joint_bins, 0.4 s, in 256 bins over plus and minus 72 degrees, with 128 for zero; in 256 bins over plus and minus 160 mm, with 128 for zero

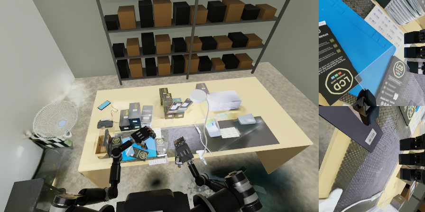R joints 104 -54 -136 -76 74 -46 -64, 475 -230 65, 38 -18 -91, -85 31 -42, 75, tips -109 -56 137, -131 -139 138, -106 -159 138, -81 -177 130. L joints -106 -93 -114 72 -71 -57 -81, 550 38 111, -4 2 -100, 95 -30 -4, 87, tips -109 49 141, -143 153 135, -114 169 135, -88 188 129. Camera -127 -38 1317, 68 -4 -73, -10 -99 -3

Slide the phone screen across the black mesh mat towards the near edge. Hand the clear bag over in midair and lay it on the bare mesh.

116 87 169 108 171 153 41 240 128 136 132 111 109 124 111 107 125 112 107 125 128 128 128 128 128 128 128 192 128 128 128 128 128 128 128 128 128 128 128 128
